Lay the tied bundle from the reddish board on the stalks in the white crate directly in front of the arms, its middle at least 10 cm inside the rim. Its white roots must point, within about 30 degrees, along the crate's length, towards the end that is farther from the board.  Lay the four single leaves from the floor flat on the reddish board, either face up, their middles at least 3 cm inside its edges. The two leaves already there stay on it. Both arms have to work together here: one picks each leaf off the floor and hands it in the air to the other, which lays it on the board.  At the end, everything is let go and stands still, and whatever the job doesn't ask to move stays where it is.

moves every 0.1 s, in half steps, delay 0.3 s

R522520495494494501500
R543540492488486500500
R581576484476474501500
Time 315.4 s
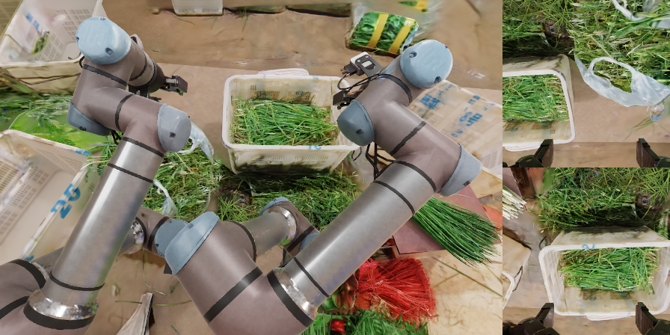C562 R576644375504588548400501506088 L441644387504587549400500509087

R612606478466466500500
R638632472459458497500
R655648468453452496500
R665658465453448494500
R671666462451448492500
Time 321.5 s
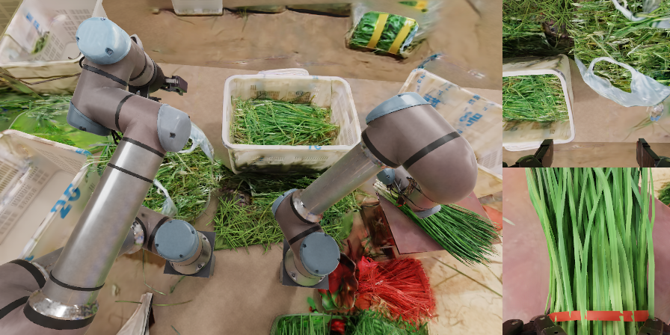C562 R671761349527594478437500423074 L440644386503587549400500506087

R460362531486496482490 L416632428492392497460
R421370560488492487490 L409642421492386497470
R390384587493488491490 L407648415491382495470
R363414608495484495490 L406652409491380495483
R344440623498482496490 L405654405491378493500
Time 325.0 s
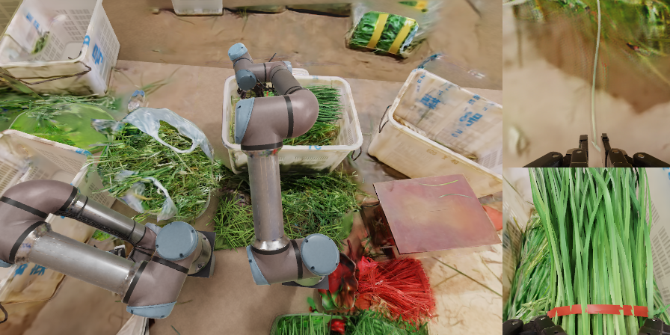C562 R523752471543590499490503401074 L374829279500600499596500527016

R498580502507496511490 L502550498
R500560500505498507490 L502530498
R502540498505498505490 L500516498
R502526498 L500508498
R502516498 L500504500
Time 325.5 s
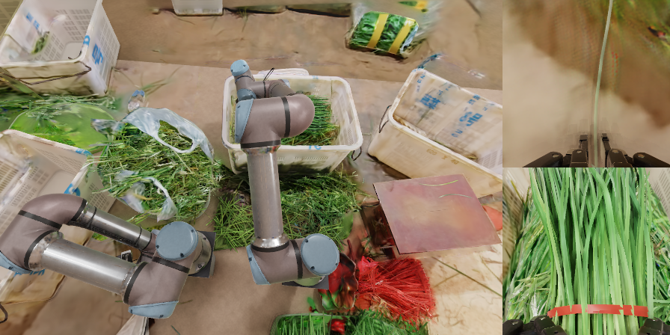C562 R520769473535593506493509401073 L374843278500600500595500530016

R502510498
R502508498
R504506498
R504506498
R502504498
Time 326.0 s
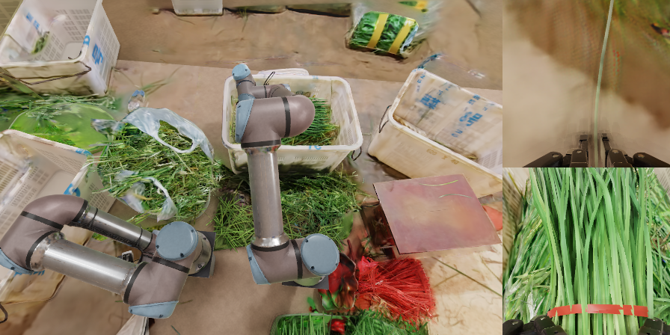C562 R520771473534594508494511401073 L375844278500600500595500530016

hold
hold
hold
hold
hold
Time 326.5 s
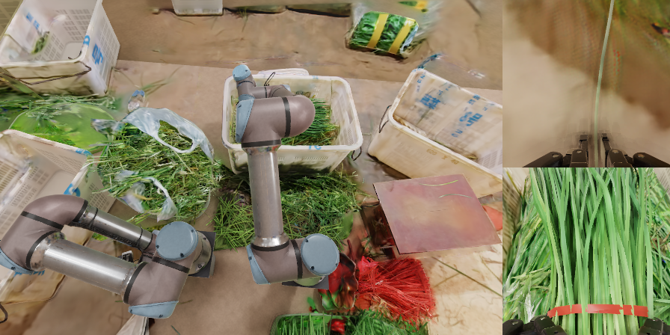C562 R520772472534594507494510401073 L374844278500600500595500530016

R500500500
R500502502
hold
R500504502
R500506502
R500504502
R500504502
R500504502
R500504502
R500506502
R500506502
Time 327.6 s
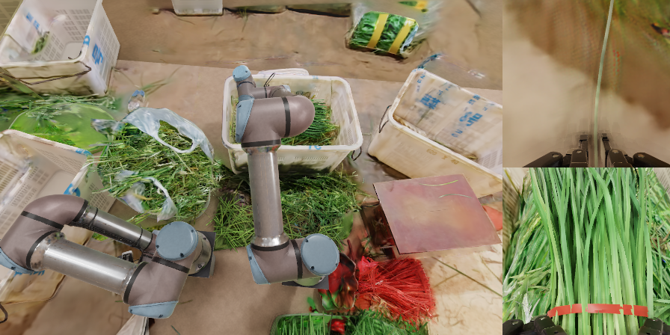C562 R520773472534594507494510401073 L375844278500600500595500530016

R500506502
R500500500
R500500500
hold
hold
R500498500500500500514
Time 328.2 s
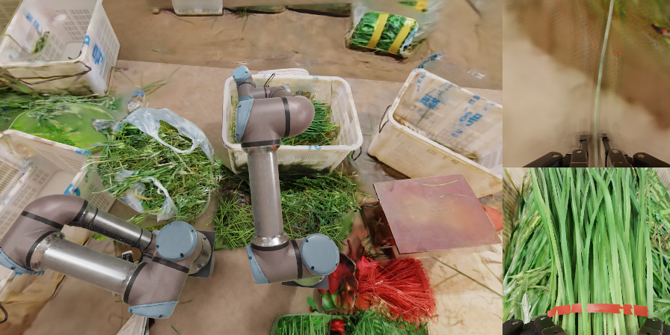C562 R520774472534594507494510401073 L375844278500600500595500530016

R500498500500500500514
R500498500500500500514
R500498500500500500514
R500500500500500500510
hold
hold
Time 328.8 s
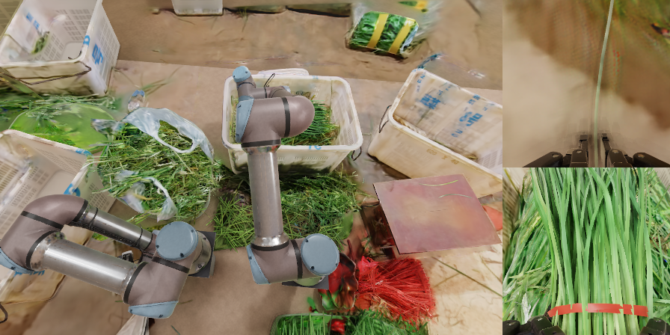C562 R520774472534594507494510401088 L375844278500600500595500530016

hold
L502502500
L502504500502498500500
L502506500
L502508500
L502508500
L502510500
L502510500
L502510500
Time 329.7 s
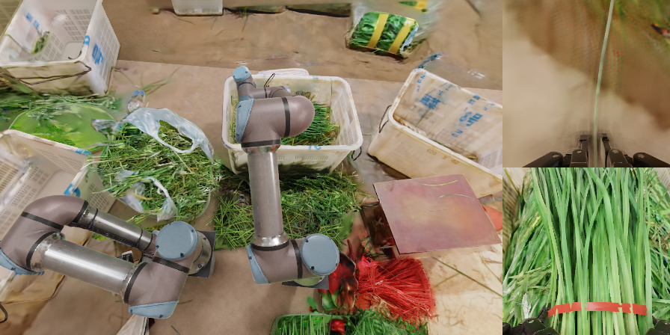C562 R520774472534594507494510401087 L375844278500600500595500530016

L502508500
L502506500
L500506500
L500506500
L500506500
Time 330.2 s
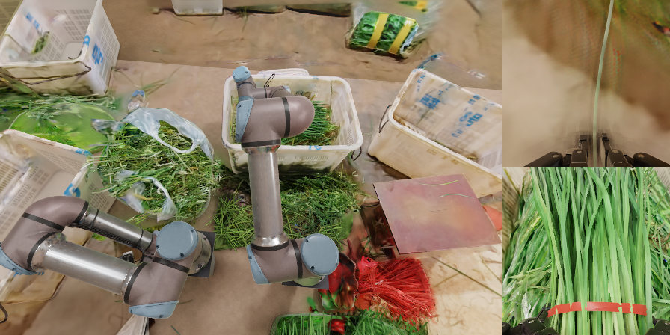C562 R520774472534594507494510401087 L375845278500600500595500531016

L500504500
L500504500
L500500500
hold
L500498500
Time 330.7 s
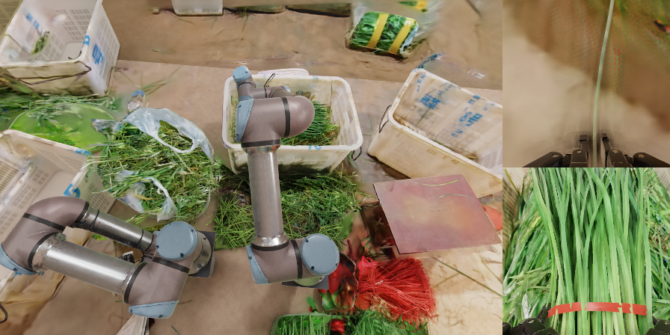C562 R520774472534594507494510401087 L375846278500600500595500531016

L500496500
L502494500
L502492500
L502492500
L500494500
L498496500
L498496500
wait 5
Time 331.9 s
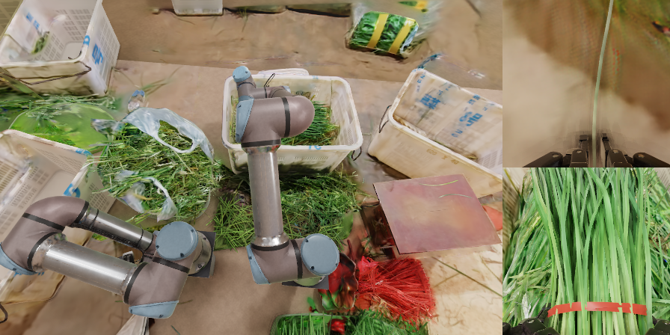C562 R520774472534594507494510401087 L375845278500600500595500531016

hold
L500504500
L500504500
L500506500
L500506500
L500506500
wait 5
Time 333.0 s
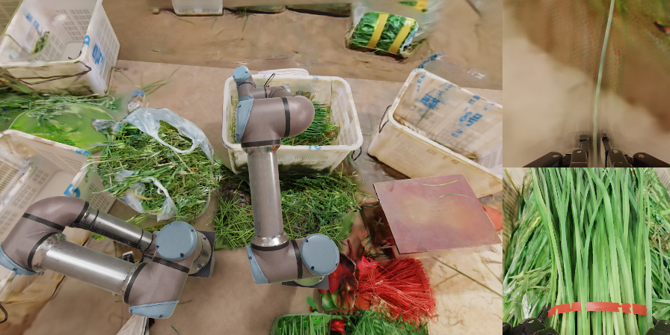C562 R520774472534594507494510401087 L375846278500600500595500531016

L502500500500498500483
L502500500500498500483
L502500500500498500483
L500498500
L500498500500500500495
L500498500500500500495
L500498500500502500495
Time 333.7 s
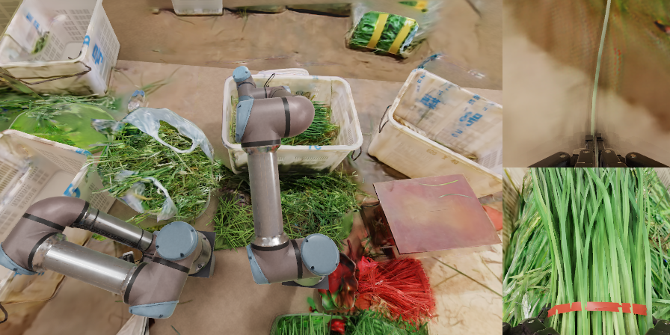C562 R520774472534594507494510401087 L375846278500600500595500531005

hold
hold
hold
hold
hold
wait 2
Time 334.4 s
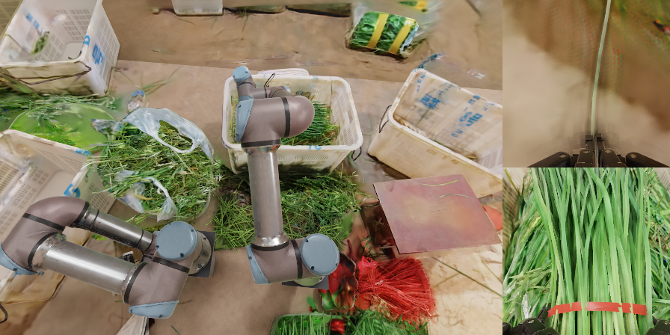C562 R520774472534594507494510401087 L375846278500600500595500531005

R492478497 L498488482
R483458496 L496476466
R471422494 L493466428
R461390491 L491462396
R450360486 L489424399
R441338483500504500500 L491388410500498500495
R436326476500508500500 L484342438500494500495
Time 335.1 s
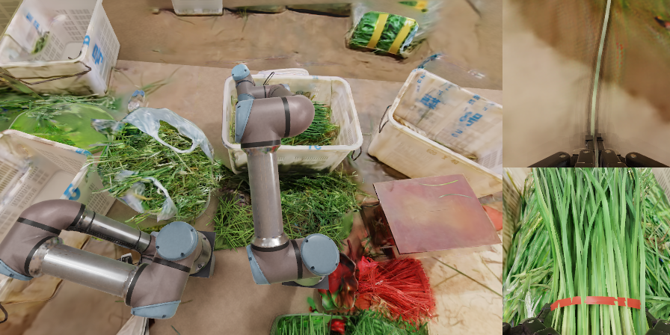C562 R518768471534594507494510401087 L374843273500600500595500531005

R434318470500512498500 L479308460500490498495
R432318456500522498460 L469286478500486498495
R432320442499532496460 L462274489500484498495
R437338419497550494460 L457270495500482500495
R443356398495566493490 L453268498500480500495
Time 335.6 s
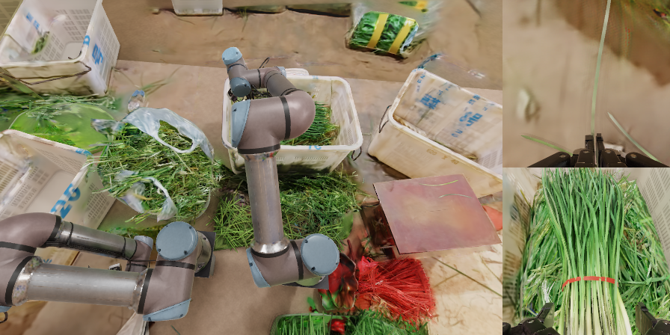C562 R509744468534594506490510401087 L371822263500600500594500533005

R453388383493580491460 L454266500500480500495
R459416372493590491475 L452266504500480500495
R467440369491596491485 L457264510500480500495
R471458369491598491485 L460264515500480500495
R475468370489600493500 L467262526500482500495
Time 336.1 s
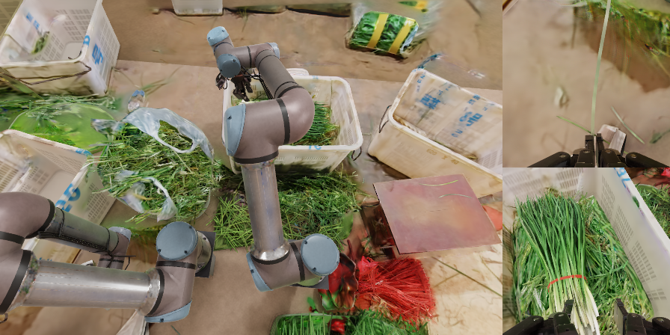C562 R500723455537593492461508408047 L363787262500600500591500542005

R476474372489600493500 L474262536500486500495
R476476376489600495500 L495268555500492500495
R478476378487600496500 L513274573
R477474380488600498500 L547296601500508500495
R475470382488600498500 L574318622498516500495
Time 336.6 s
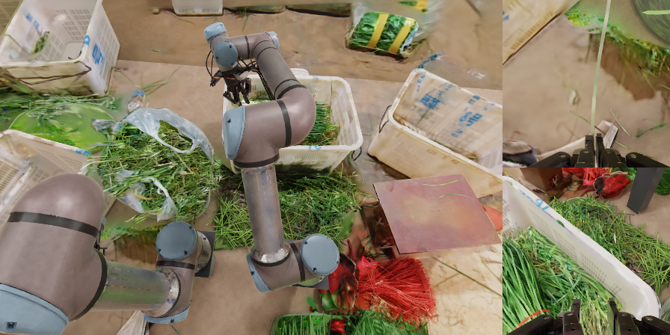C562 R496717435530590470421506439032 L357752266500600500587500550005

R475466382488600500500 L603354644498528500495
R475462384488602502500 L623386658498538500495
R475456384486602504500 L636420668500548500495
R477452386486602504500 L647444675500556498495
R479446386489602505500 L650466678500564498495
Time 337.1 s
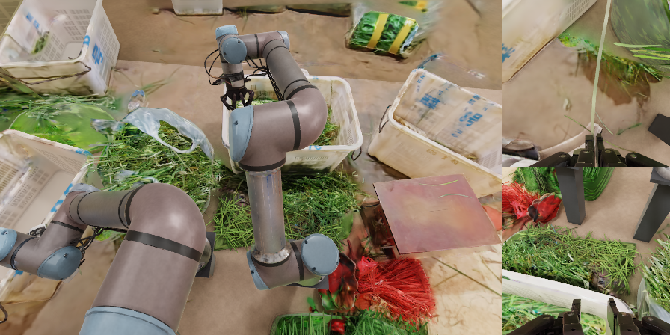C562 R493713418510588454401505486032 L366724283500600500590500543005

R480442388489600505500 L652480680500570498495
R482438387489600507500 L654490682500578498495
R484438387489600509500 L656498680500584500495
R481440383491602511500 L663502675500592500495
R479444382491602511500 L669504670500598500495
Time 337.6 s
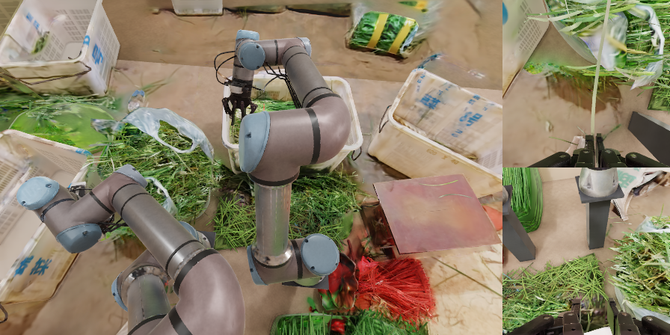C562 R489706401482585450408503538032 L387717311500600500599500512005

R466462379493600511500 L678504661498604500495
R456478377493598511500 L685504654498610500495
R437516383495586511500 L693502639498614500495
R420548391497574510500 L698500628500618500495
R418568412499554508500 L685496609500610500495
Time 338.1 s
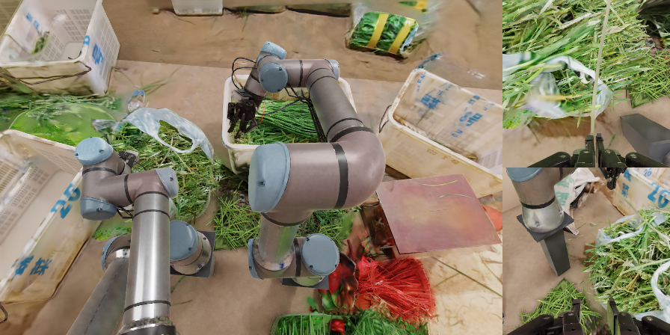C562 R486697383454581464439501579032 L412717337500600500593500463005

R421578431499536506500 L673496591500600500495
R433572450499522504500 L642496569500582500495
R445562465498512502500 L615496552500566500495
R463544479498506500500 L579496532500544500495
R476530487 L549496520500528500495
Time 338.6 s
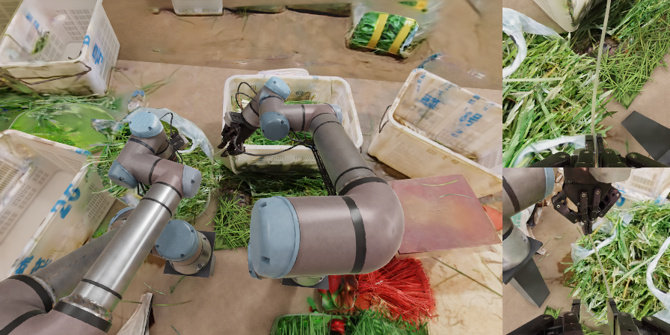C562 R475705370442579480467500594032 L439717354500600500559500419005

R487518492 L528498511500514500495
R493510495 L515498506500508500495
R498506496 L508500503
R500504498 L504500501
hold
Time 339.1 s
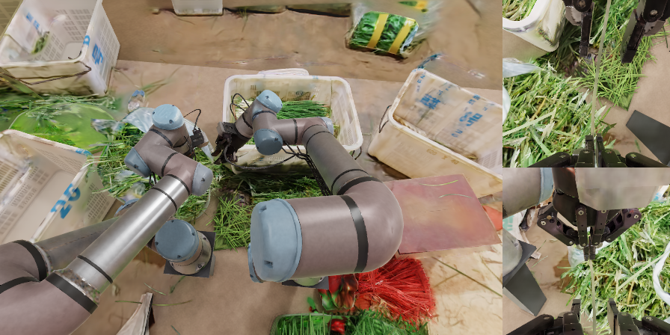C562 R470710367441579481469500595032 L448717358500600500543500410005

hold
hold
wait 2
R488516498502500500490
R475532493502500500490
R469540492502502500490
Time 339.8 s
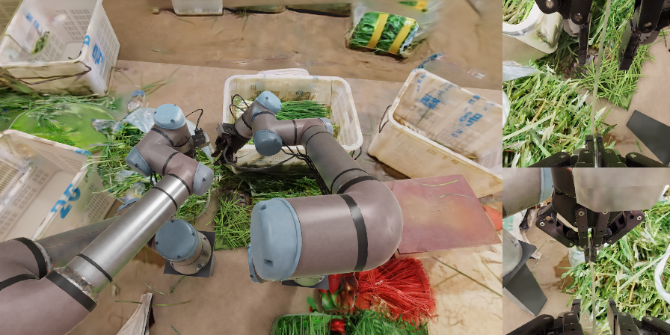C562 R470711367441579481469501595032 L448717358500600500542500409005

R466540490
R475530493
R483520494
R492510497500500500478
R496506499500500500478
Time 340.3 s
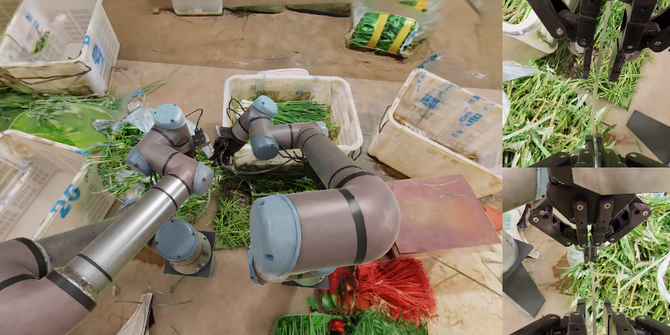C562 R467716366442579482470500595022 L448717358500600500542500409005

R498502498500500500478
hold
R498500500500500502493
R498500500500500502495
R500500500500500502495
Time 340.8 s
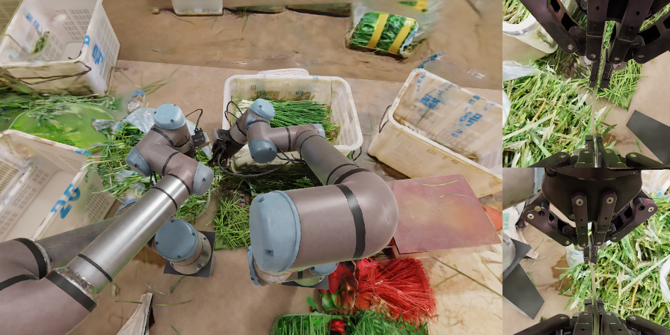C562 R466717366441579482470500595005 L448717358500600500542500409005

R500500500500500500495
hold
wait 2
L502500502500500500514
L502500502500498500512
R521500505 L492484497500500500512
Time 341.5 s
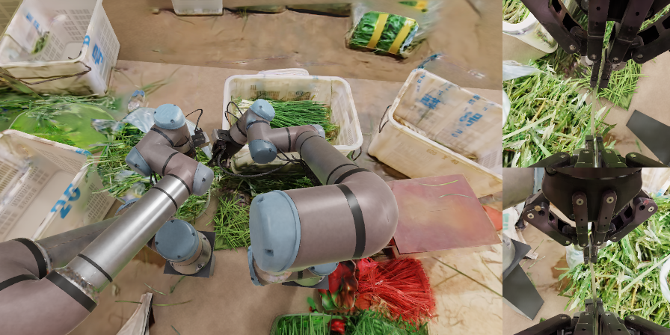C562 R466717366441579482470500595005 L448717358500600500542500409005

R544504511 L481470492500500500512
R592510510 L446468475
R634516507500502500495 L416470458500504500500
R677526494500504500495 L381490439500508500500
R707532482500506500495 L357510423500512500500
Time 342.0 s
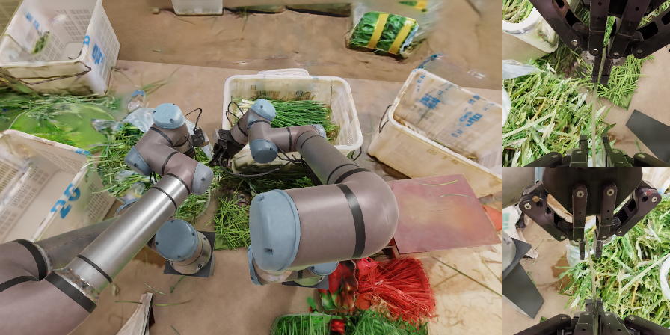C562 R469718366441579482470500595005 L447715358500600500542500409017

R726536467500508500495 L343534411500518500500
R734538456500508502495 L337552404500520500500
R737540446500508502495 L338566398500524500500
R738540439500508502495 L341578395500526500500
R738540435500508502495 L349588392500528500500
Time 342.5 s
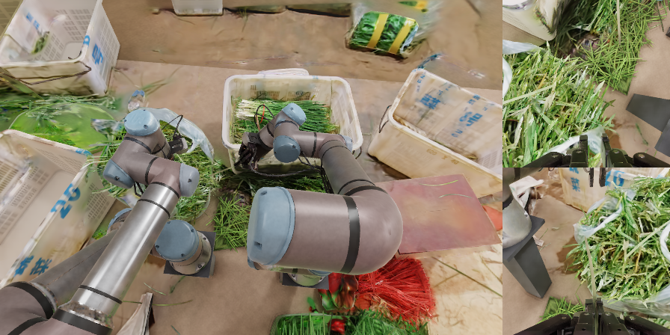C562 R497722365441579483473500596005 L427715348500600500537500407017

R738540435500508500495 L355598388500528500500
R735540434500508500495 L366608384500530500500
R737540433500508500495 L374616381500530500500
R737540433500508500495 L386626377500532500500
R738540435500510502495 L395632376500532500500
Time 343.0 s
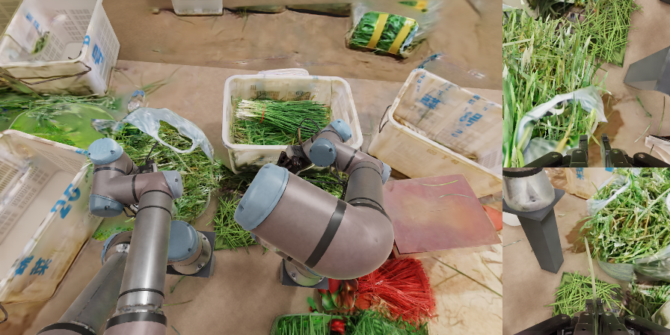C562 R533728357440579486477500597005 L404728333500600500524500403017

R742538437500510500495 L407640375500534500500
R742538437500510500495 L418648375500534500500
R744538439500510500495 L430656378498536500500
R744538439500508500495 L438662381498536500500
R746536438500508500495 L449668386498538500500
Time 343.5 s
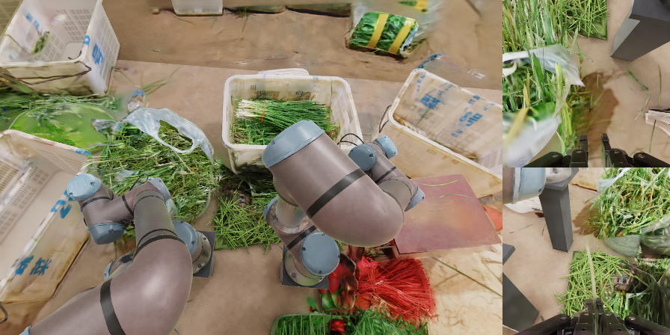C562 R569735348439579489482500598005 L388747316500600500508500400017

R746536438500508500495 L458672388500538500500
R746534440500508500495 L470676391500540500500
R746532440500508500495 L478680394500540500500
R746530440500508500495 L491680394500542500500
R746530440500510500495 L499682395500542500500
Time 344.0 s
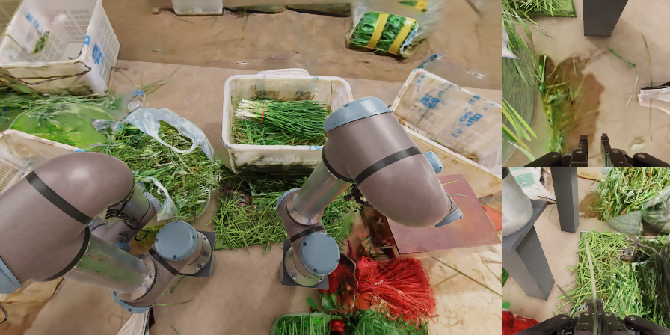C562 R609741338439579492487500599005 L378774298500600500487500401017

R746528440500510500495 L509682394500542500500
R746528440500510500495 L517682393500542500500
R746530440500508500495 L523682396500540500500
R744532441500508500495 L528684400500538500500
R743542443500508500495 L527684412500534500500
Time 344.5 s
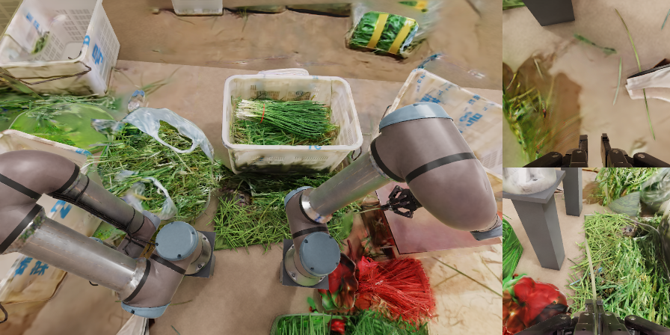C562 R642745331438579494491500600005 L377798284500600500468500405017

R741552443500508500495 L526686422498530500500
R719568448500508500495 L523668441498522500500
R698584453500508500495 L518650455498516500500
R650588463 L514620470500510500500
R609588472 L510598481500508500500
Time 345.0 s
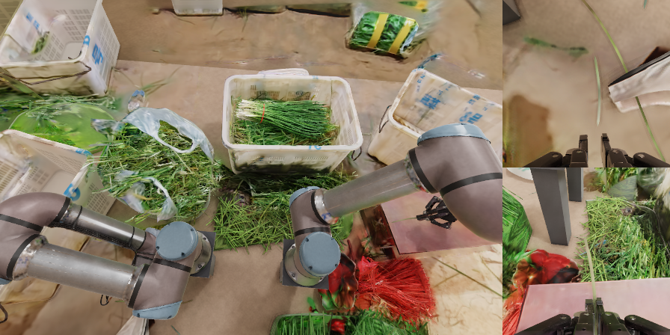C562 R678751323438579497495500600005 L380826271500600500452500412017

R568574481 L507572489
R541562487 L503556494
R521542491 L504536498
R511526495 L502522498
R508512497 L502512500
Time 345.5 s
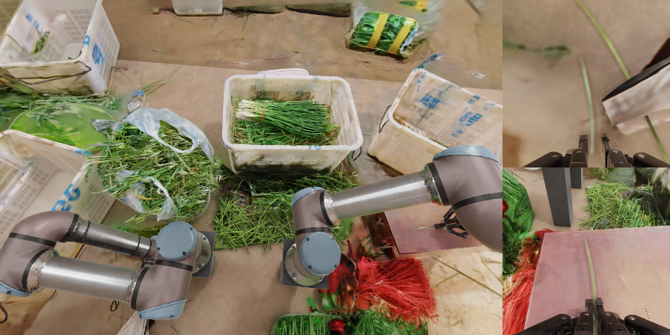C562 R697763319438578499498500600005 L382841267500600500448500415017

R506504497 L502506500
R504500498 L500504500
R504500498
hold
hold
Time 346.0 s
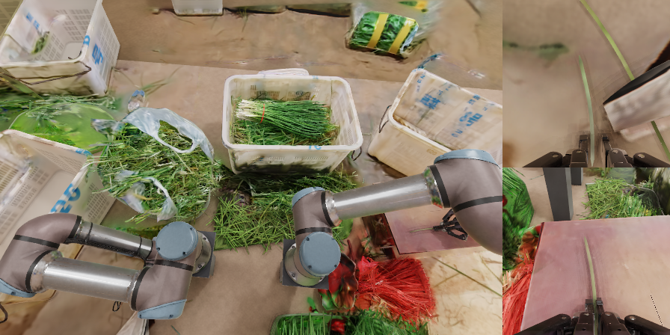C562 R698767318438579499498500600005 L382844267500600500448500415017

hold
hold
hold
R498500500500500500517 L502502500
R498500500500500500517 L502502500500498500500
R498500500500500500517 L502504502
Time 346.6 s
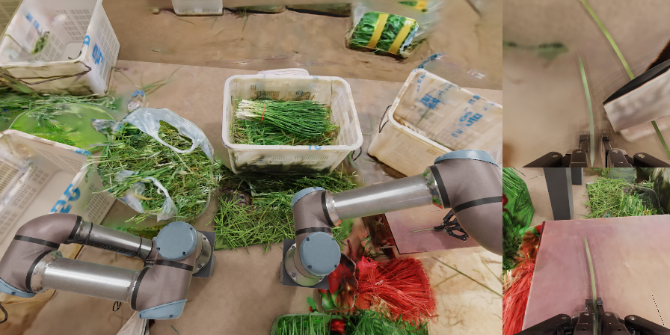C562 R698767318438579499498500600005 L382844267500600500447500415017

R498500500500500500517 L500504502500496500500
R500498500500500500505 L500506502
L498506502
L498506502500496500500
L498504502
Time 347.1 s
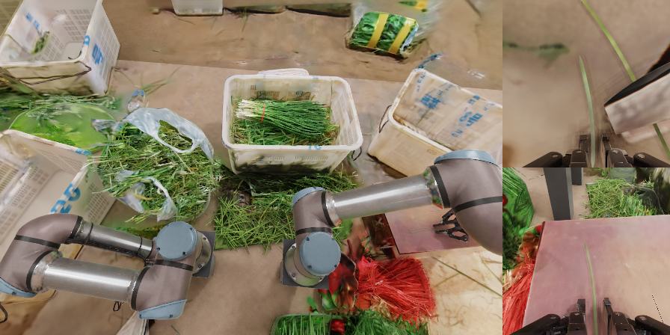C562 R698767318438578499498500600022 L382845267500600500448500415017

hold
hold
hold
hold
hold
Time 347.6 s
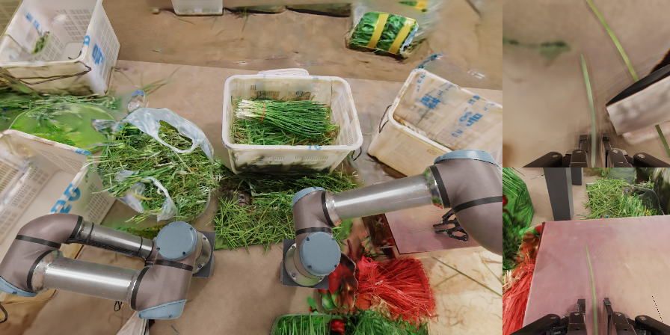C562 R698767318438578499498500600022 L382845267500600500449500414017

hold
hold
L500500500500500500483
L500500500500500500483
L500500500500500500483
hold
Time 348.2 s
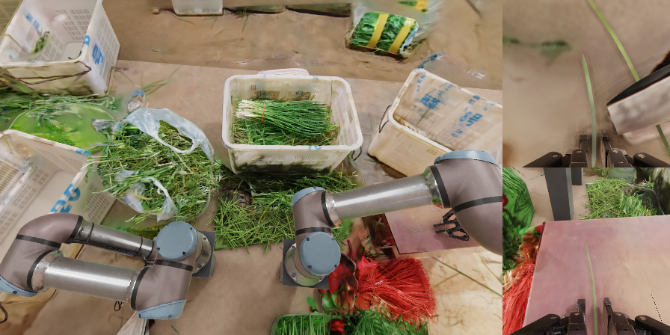C562 R698766318438579499498500600022 L382846267500600500450500414017

L500500500500500500495
L500500500500500500495
L500500500500500500495
hold
R498472500500500500510 L500484500
R498444500500500500510 L500468500
R486392504500498500510 L500438502
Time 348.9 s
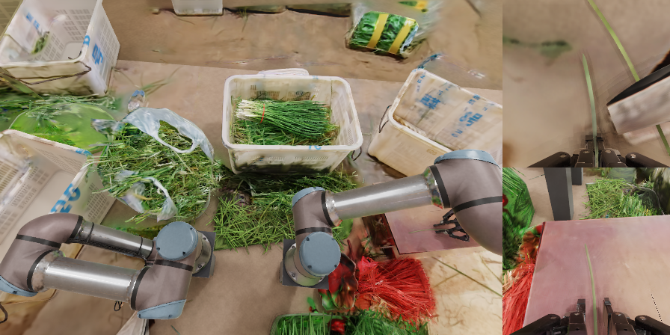C562 R698766318438579499498500600022 L382846267500600500450500414005

R477350507500498500510 L498412502
R436334518500494500500 L495380511
R395330530500492500500 L494356517500498502495
R348358542500488500500 L488340532500494502495
R315386550500486500500 L483332544500492502495
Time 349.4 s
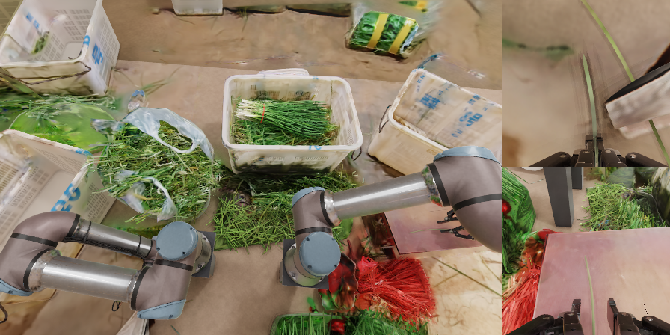C562 R695751319438579498497500600032 L382836268500600500450500414005

R292416557500484500500 L481330559500490500495
R278438561500482500500 L479330569500488500495
R270452562500482500500 L480332579500488500495
R266462562500480500500 L483332585500488500495
R264466562500480500500 L489334588500488500495
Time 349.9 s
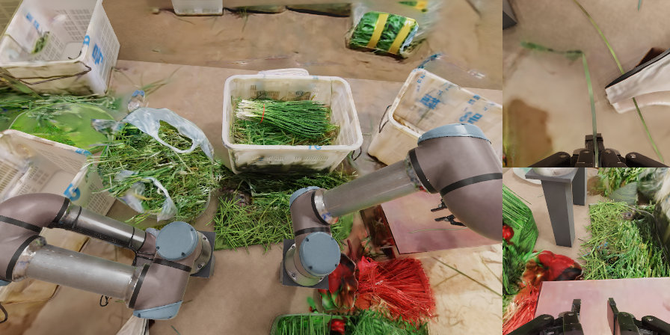C562 R672735325438579494491500600032 L379814274500600500453500412005

R264468560500480500500 L495334589500488500495
R264468560500480500500 L503336588500488500495
R264466560500482500500 L511336587500488500495
R264464560500482500500 L523336588500490500495
R266460560500482500500 L531336587500490500495
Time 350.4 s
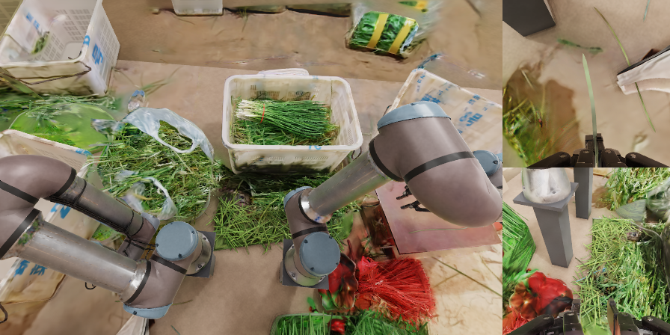C562 R637729335439579488481500598032 L377789287500600500458500409005

R265458558500480500500 L541340587500490500495
R265454558500480500500 L549342586500488500495
R265452558500480500500 L556346590500488500495
R268448560500480500500 L562350591500486500495
R268446560500480500500 L567354596500484500495
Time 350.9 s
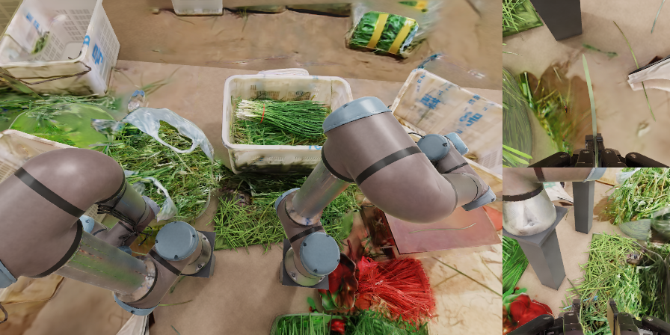C562 R603723344441579482471500596032 L380764300500600500463500407005

R270444560500480500500 L571358600500482500495
R270440562500480502500 L578366605500478502495
R270438562500482502500 L584372608500476502495
R272436563500482502500 L595382611500472502495
R272432565500482500500 L603392612500468500495
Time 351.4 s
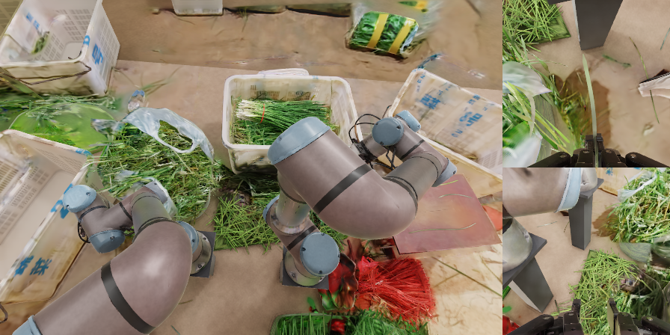C562 R568715354444579476461500592032 L389743315500600499471500404005

R274432565500482500500 L613404611500462500495
R272432565500480500500 L623416609500458500495
R270436564500480500500 L634428606502454500495
R268442562500480500500 L642440603502450500495
R265454556500482500500 L652452600502446500495
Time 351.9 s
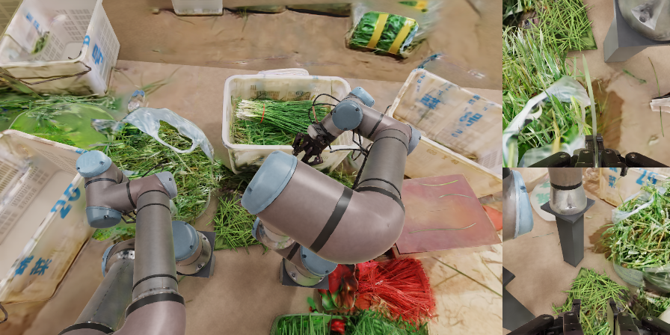C562 R535705364446579471453500588032 L404726332500600499487499401005

R262466550500482500500 L657460595500444500495
R260496535500484500500 L657470589500442500495
R261520520500484500500 L655478581500442500495
R290550499500488502500 L638486569500448500495
R318572483498490502500 L622490559500456500495
